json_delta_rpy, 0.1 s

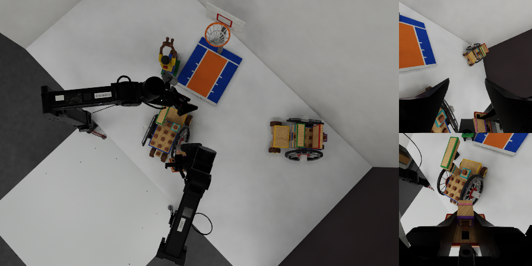R 213 -122 205, -1 50 -87, 70 -62 -36, 31. L 372 -8 264, 56 -66 -49, -12 -66 74, 75. Camera 244 -179 1233, 8 7 -99, 71 -70 0

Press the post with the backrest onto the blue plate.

{"right": {"position": {"x": -1.6, "y": 5.5, "z": -0.9}, "rotation": {"roll": -2.5, "pitch": -4.1, "yaw": 9.1}, "grip": 0.00}, "left": {"grip": 0.87}}
